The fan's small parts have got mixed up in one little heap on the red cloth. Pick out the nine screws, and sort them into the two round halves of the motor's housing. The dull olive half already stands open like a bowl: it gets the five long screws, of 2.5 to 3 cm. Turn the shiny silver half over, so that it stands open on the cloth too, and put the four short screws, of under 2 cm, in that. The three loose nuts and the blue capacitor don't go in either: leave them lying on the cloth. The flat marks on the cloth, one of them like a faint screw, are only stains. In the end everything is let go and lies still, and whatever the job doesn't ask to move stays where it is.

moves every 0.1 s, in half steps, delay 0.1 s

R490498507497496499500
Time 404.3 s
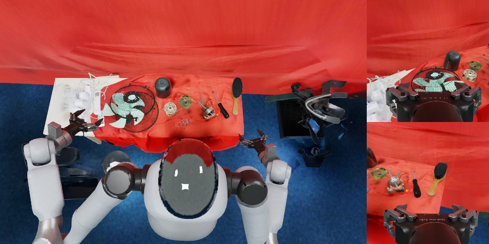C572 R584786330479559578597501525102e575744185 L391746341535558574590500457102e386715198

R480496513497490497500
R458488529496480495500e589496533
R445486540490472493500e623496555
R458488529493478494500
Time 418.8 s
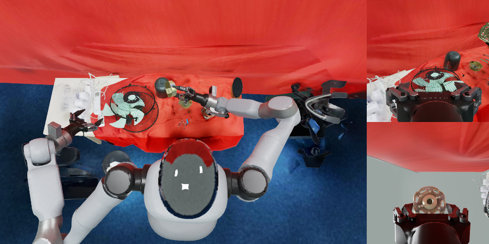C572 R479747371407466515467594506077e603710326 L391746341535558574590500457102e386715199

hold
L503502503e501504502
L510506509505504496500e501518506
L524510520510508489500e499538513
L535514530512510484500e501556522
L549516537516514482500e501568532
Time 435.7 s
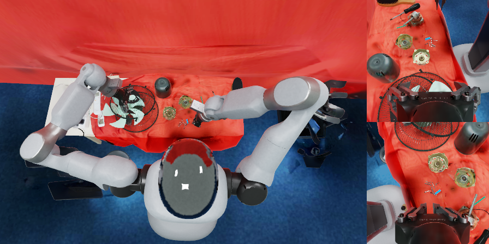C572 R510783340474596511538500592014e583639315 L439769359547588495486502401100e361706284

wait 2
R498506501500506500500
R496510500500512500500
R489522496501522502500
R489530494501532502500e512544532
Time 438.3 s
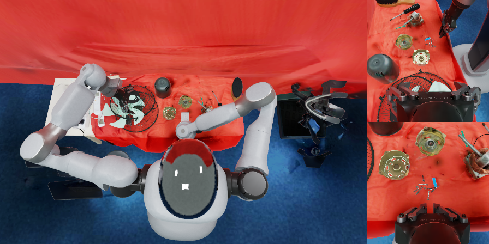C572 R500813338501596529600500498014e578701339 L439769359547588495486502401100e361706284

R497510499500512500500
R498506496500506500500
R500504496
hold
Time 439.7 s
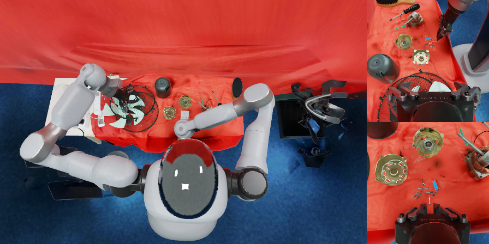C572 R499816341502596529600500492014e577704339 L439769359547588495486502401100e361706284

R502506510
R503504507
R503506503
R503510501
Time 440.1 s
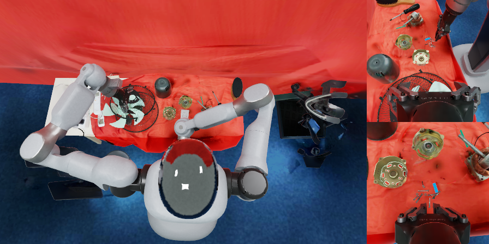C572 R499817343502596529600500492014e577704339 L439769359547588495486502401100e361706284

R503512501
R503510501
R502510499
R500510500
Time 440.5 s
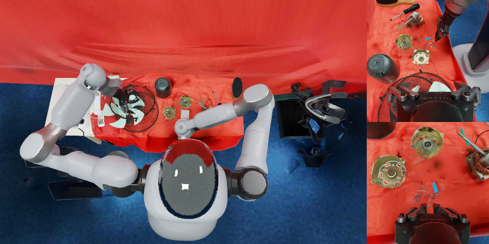C572 R500819343502596529600500492014e577705339 L439769359547588495486502401100e361706284

R500510500
R500510500
R500510500
R500510500
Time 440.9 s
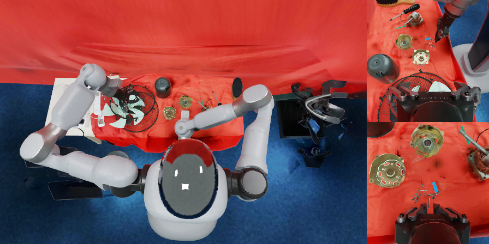C572 R500820343502596529600500492014e577706339 L439769359547588495486502401100e361706284

R500500500
hold
R500498500
hold
R502500499
R502502499
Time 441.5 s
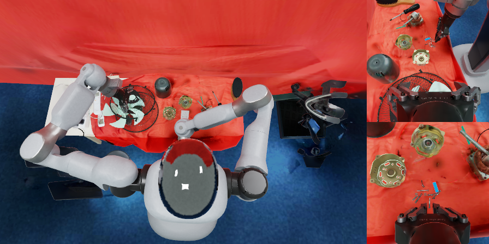C572 R499820343502596529600500492013e577706339 L439769359547588495486502401100e361706284

R502502499499500498487
R502502499499500498487
R502502499499500498493
hold
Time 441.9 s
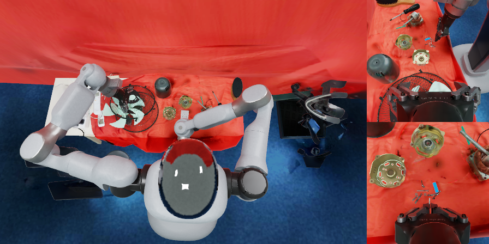C572 R500820343502596529600500492004e577705339 L439769359547588495486502401100e361706284

R502458519
R502414539
R497430538
R498474516e514494496
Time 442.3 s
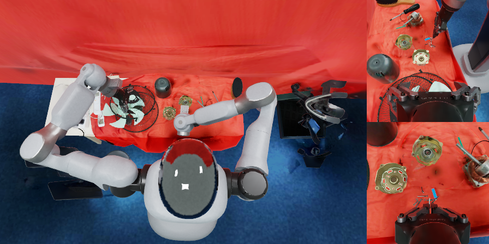C572 R500813346503596528600499492004e578701339 L439769359547588495486502401100e361706284

R503500497e507508497
hold
hold
hold
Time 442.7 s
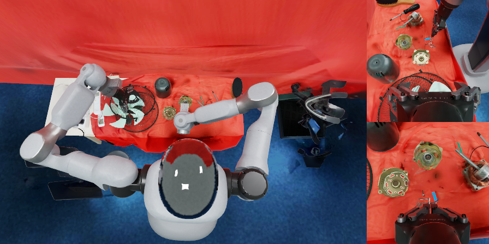C572 R500810348503596529600499492004e580700339 L439769359547588495486502401100e361706284

R501498513500496500497
R501498526500494500497
R498496555503490501497
R496494574503486501497
R501494567502490499497
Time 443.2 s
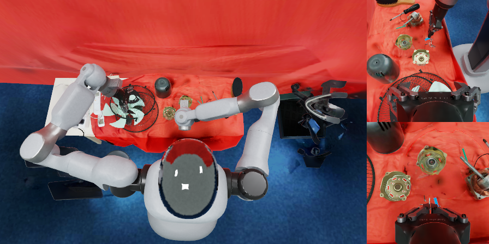C572 R499810354501596529600500499004e581699338 L439769359547588495486502401100e361706284

R501494567502492499497e514504496
R498494573501488502497e512508497
R499496577501488502497
R499500577502488499497
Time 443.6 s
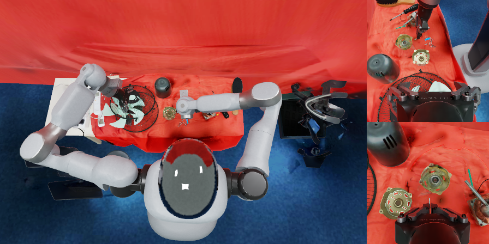C572 R498809366498596529600500508004e582699338 L439769359547588495486502401100e361706284

R498504580502486499497
R499506557500490500497
R504522538
R499538527502496499497
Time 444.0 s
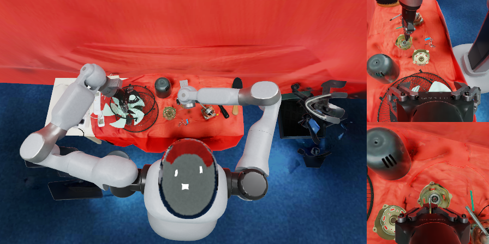C572 R498810379495596528599500517004e581698338 L439769359547588495486502401100e361706284

R500540511
R503532501
R500516500498500501514
R500508500500500500511
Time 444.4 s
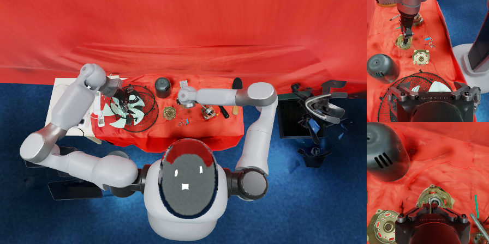C572 R498816382495596529598500518005e579701339 L439769359547588495486502401100e361706284

R498502501500500500508
hold
R499474498
R499448498
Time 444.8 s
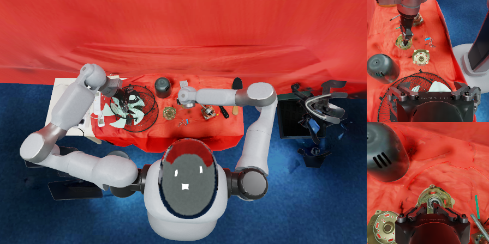C572 R498816382495596529598500518014e580701339 L439769359547588495486502401100e361706284

R496436482
R496444460
R494470468
R495488489
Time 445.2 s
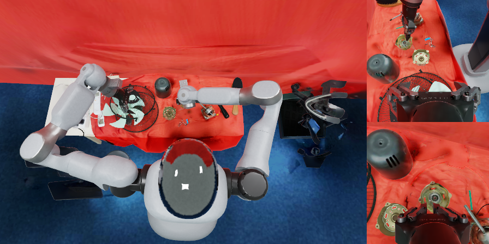C572 R498807378495596529598499518014e582696338 L439769359547588495486502401100e361706284

hold
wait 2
R500514471e500508500
R494544404e498528501
R495566340e494544501
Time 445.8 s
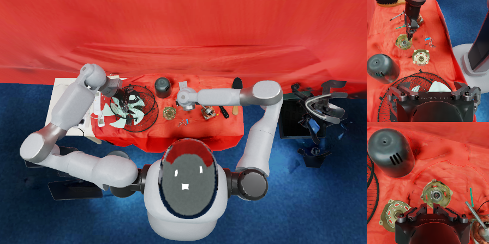C572 R497805376495595530598500518014e582695338 L439769359547588495486502401100e361706284

R495554347495496498500e492540501
R494524417496494500500e494520501
R495506478
hold
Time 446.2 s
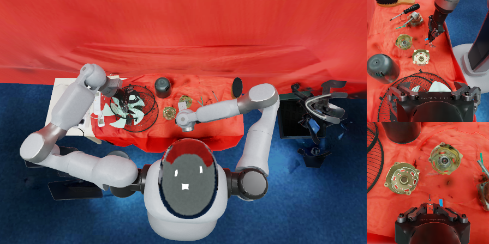C572 R496815352495596528598500518014e581702338 L439769359547588495486502401100e361706284

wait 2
R499510518
R498518536500498500500
R500522530
R499522513e483494505
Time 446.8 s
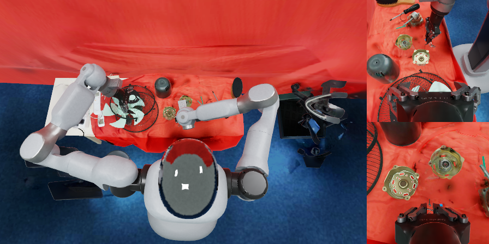C572 R496817356494596528598500519014e581702338 L439769359547588495486502401100e361706284

R498518501e483492505
R501512502
R499508503
R498506501
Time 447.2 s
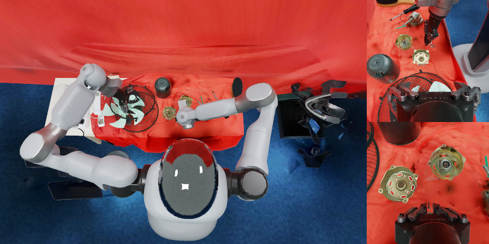C572 R496820357495596528598500519014e579702339 L439769359547588495486502401100e361706284

R497504499500498500487
R499504498500500500487
R499504498500500500493
Re493492503
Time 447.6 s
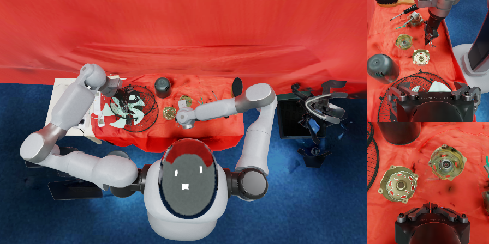C572 R496821357494596529598500520004e579702339 L439769359547588495486502401100e361706284

R499490498e495484502
R501478497
R491448469
R484426439
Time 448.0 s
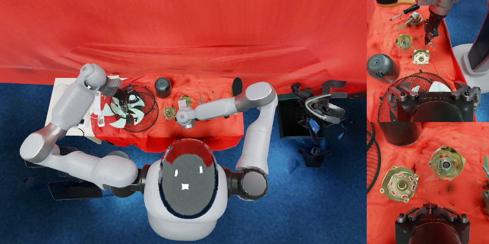C572 R496818356495596529598500519004e578700339 L439769359547588495486502401100e361706284

R481448454
R490482483e502502499
Re502508499
hold
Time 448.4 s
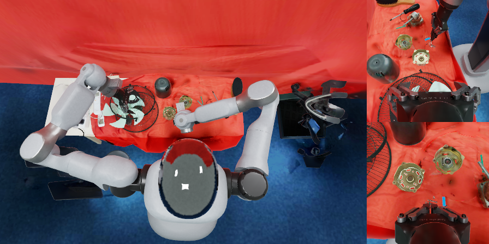C572 R494810349494596529598500520004e579696339 L439769359547588495486502401100e361706284

hold
hold
R495498502499494498497
R492498506499488498497
R477496517501478502497
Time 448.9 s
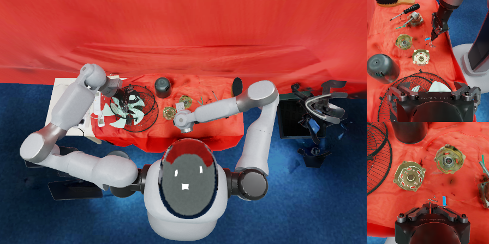C572 R493810349494596528597499523004e579696339 L439769359547588495486502401100e361706284

R469496523501468502497
R468498525502464499497
R467496528502462499497e488490503
R467496528502462499497e488492503
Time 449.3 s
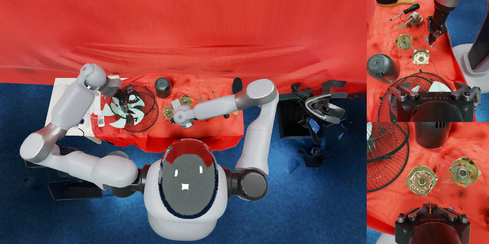C572 R487809353487596526589500545004e577694340 L439769359547588495486502401100e361706284

R465496529500464500497
R464496527500462500497
R467496530502462499497
R468500527502466499497
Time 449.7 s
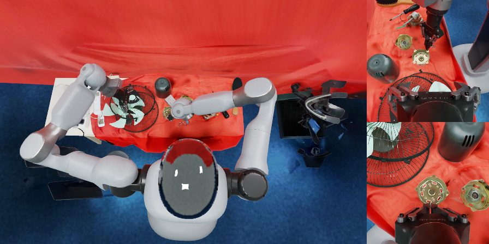C572 R479809357480596521572500569004e574692340 L439769359547588495486502401100e361706284

R470504526502468499497e461470506
R480524520500476500497e457478506
R490540517501484497497
R499544507501494497497
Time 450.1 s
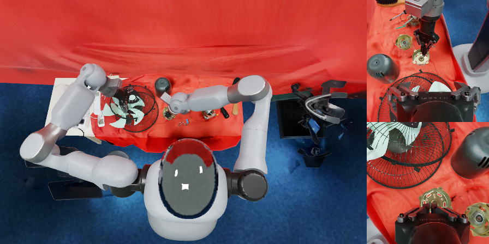C572 R474811362476596517557500582004e568689341 L439769359547588495486502401100e361706284

R498536501
R500520500500500500514e484498503
R498508501500500500511e485488500
R499500503500500500508
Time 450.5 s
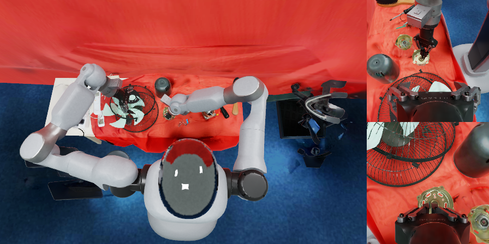C572 R474817362476596516555500583006e565691342 L439769359547588495486502401100e361706284

hold
R498472501
R498446501
R517436495
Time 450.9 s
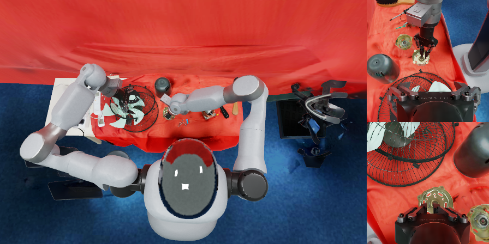C572 R474814362476596516555500583014e565688341 L439769359547588495486502401100e361706284

R538444483
R530470484
R508490494
hold
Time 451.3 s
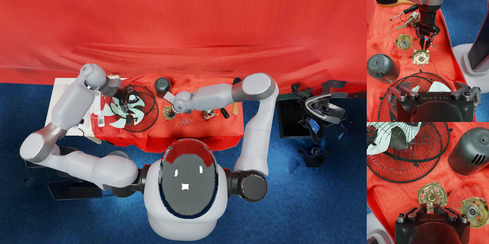C572 R479805360476596516555500583014e571681340 L439769359547588495486502401100e361706284

hold
hold
R507502497500496500500
R515506493500490500500
R534516487500480500500
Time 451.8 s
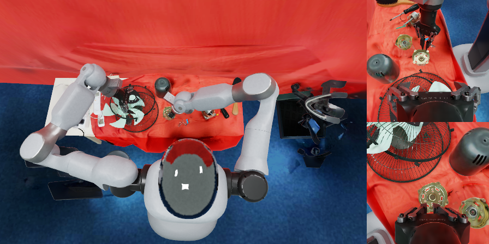C572 R479805359476596516554500584014e571681340 L439769359547588495486502401100e361706284

R545522484500472500500e518478492
R555526480499472498500e514472492
R550522484501474497500
R540518487499480498500
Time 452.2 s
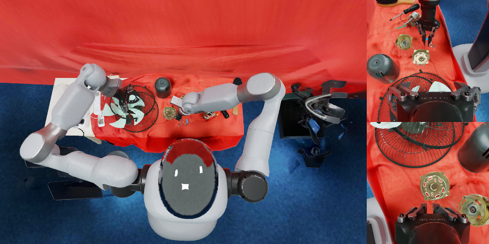C572 R487810356473596511536500593014e575678338 L439769359547588495486502401100e361706284

R530514489500484500500
R525512493500484500500
R523512492500488500500e498486496
R518508496500492500500e497486497
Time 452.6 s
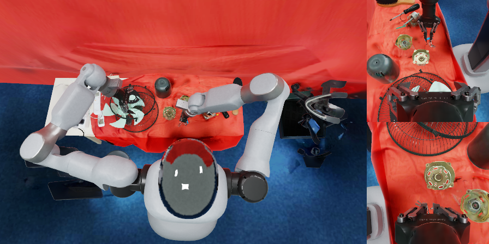C572 R493813354472596507524500597014e578676337 L439769359547588495486502401100e361706284

R515506493500490500500
R509504496500492500500
R510504498500494500500
R510504498500494500500
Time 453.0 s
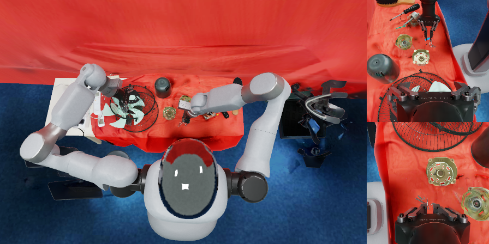C572 R495814353471596505518500598014e577675337 L439769359547588495486502401100e361706284

R512506497500494500500
R510504498
R506502499
hold
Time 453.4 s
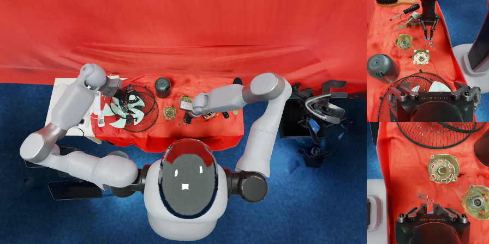C572 R497815352471596505515500599014e578675337 L439769359547588495486502401100e361706284

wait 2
R507508501500488500500
R513518501500476500500
R511522504501486497500
R502520504
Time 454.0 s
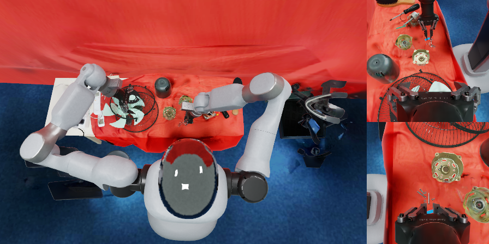C572 R499817352471596502505500600014e578675337 L439769359547588495486502401100e361706284

R496516500e512528503
R498512501e518528501
R496508500
R498506501
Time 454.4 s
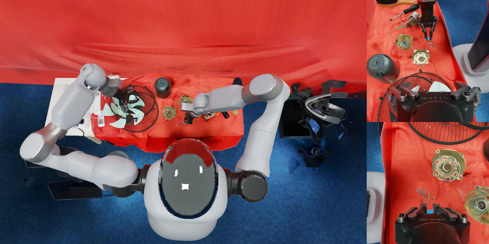C572 R499820352472596502505500600014e578679338 L439769359547588495486502401100e361706284

R501506502
R499506503
R499504503501500502486
R499504503501500502486
